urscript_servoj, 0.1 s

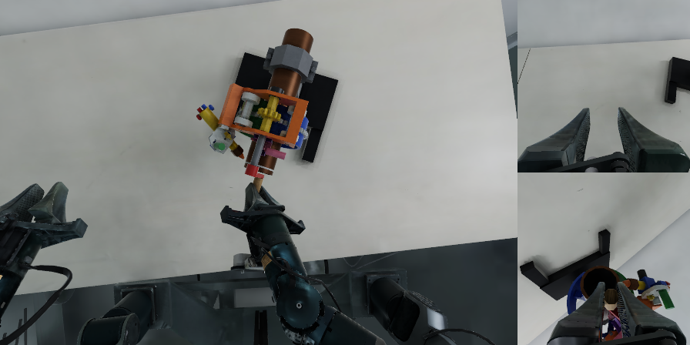R joints 64 91 -57 -55 37 -48, 270 -3 200, 69 25 -68, 27 78 56, 15. L joints 3 57 -51 -3 42 4, 291 316 292, 74 3 -67, 4 -100 -1, 34. Camera 296 -17 696, 2 1 -100, -5 -100 -1
servoj([1.1213, 1.5891, -0.9884, -0.9519, 0.6499, -0.8335]) # right
rq_move(216) # right
servoj([0.0485, 0.9947, -0.8815, -0.0520, 0.7261, 0.0758]) # left
rq_move(167) # left

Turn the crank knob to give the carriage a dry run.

servoj([1.1208, 1.6029, -1.0167, -0.9618, 0.6390, -0.8144]) # right
rq_move(255) # right
